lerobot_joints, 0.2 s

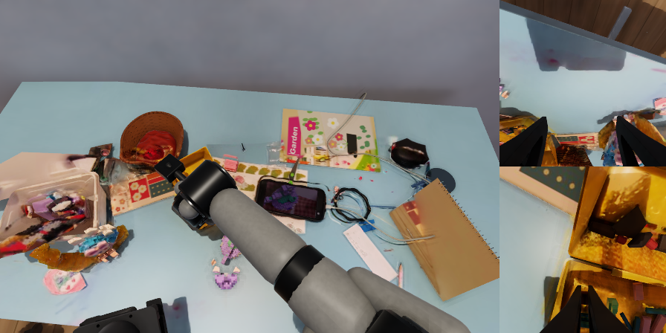R joints -32 -23 -40 -45 7 60 -11, 504 152 18, 22 26 -94, 75 -66 -1, 6. L joints -80 71 -114 -124 -63 2 -43, 287 215 100, 34 8 -94, -25 97 0, 57. Camera 277 49 597, 49 -2 -87, -2 -100 1
{"right_j1.pos": -32.5, "right_j2.pos": -23.3, "right_j3.pos": -39.8, "right_j4.pos": -45.1, "right_j5.pos": 6.5, "right_j6.pos": 60.2, "right_j7.pos": -10.6, "right_grip.pos": 6, "left_j1.pos": -79.5, "left_j2.pos": 71.3, "left_j3.pos": -114.3, "left_j4.pos": -124.1, "left_j5.pos": -62.7, "left_j6.pos": 1.6, "left_j7.pos": -42.8, "left_grip.pos": 64}

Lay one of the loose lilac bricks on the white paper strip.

{"right_j1.pos": -32.6, "right_j2.pos": -23.0, "right_j3.pos": -40.2, "right_j4.pos": -46.0, "right_j5.pos": 7.0, "right_j6.pos": 60.9, "right_j7.pos": -10.3, "right_grip.pos": 2, "left_j1.pos": -79.5, "left_j2.pos": 71.3, "left_j3.pos": -114.3, "left_j4.pos": -124.1, "left_j5.pos": -62.7, "left_j6.pos": 1.6, "left_j7.pos": -42.8, "left_grip.pos": 65}
